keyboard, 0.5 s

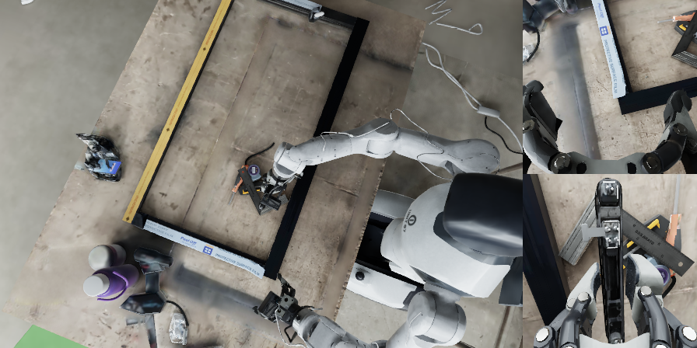R 38 1335 188, -28 91 -32, -90 -12 43, 28. L 20 1192 -170, -69 57 45, 56 2 83, 120. Camera 1451, 0 98 18, 100 0 0

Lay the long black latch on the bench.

R> d19 r5 s1 q4 x28
